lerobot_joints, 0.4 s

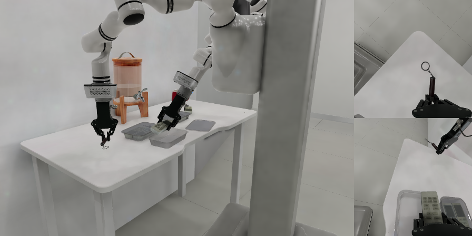R joints 61 117 -161 -89 19 50 19, 253 139 75, 29 51 -81, 93 4 36, 43. L joints -39 -64 143 66 -91 -62 -141, 321 397 81, 0 0 -100, 79 61 0, 12. Camera -394 1014 425, 53 -80 -28, -83 -56 0
{"right_j1.pos": 61.4, "right_j2.pos": 116.5, "right_j3.pos": -161.2, "right_j4.pos": -89.0, "right_j5.pos": 19.5, "right_j6.pos": 49.8, "right_j7.pos": 18.7, "right_grip.pos": 70, "left_j1.pos": -38.9, "left_j2.pos": -63.7, "left_j3.pos": 142.9, "left_j4.pos": 66.0, "left_j5.pos": -90.7, "left_j6.pos": -62.5, "left_j7.pos": -140.8, "left_grip.pos": 19}

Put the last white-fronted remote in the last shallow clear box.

{"right_j1.pos": 58.8, "right_j2.pos": 118.4, "right_j3.pos": -163.3, "right_j4.pos": -84.0, "right_j5.pos": 16.9, "right_j6.pos": 45.7, "right_j7.pos": 18.7, "right_grip.pos": 48, "left_j1.pos": -38.9, "left_j2.pos": -63.7, "left_j3.pos": 142.9, "left_j4.pos": 66.0, "left_j5.pos": -90.7, "left_j6.pos": -62.5, "left_j7.pos": -140.8, "left_grip.pos": 0}
